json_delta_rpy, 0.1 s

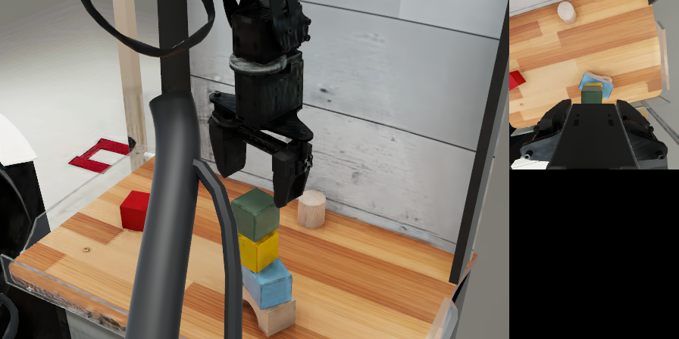R 255 -47 145, 2 -1 -100, -27 -96 1, 56. Camera -136 -258 436, 74 40 -54, 48 -88 0

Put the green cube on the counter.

{"arm": {"position": {"x": -0.1, "y": 0.2, "z": -0.4}}}
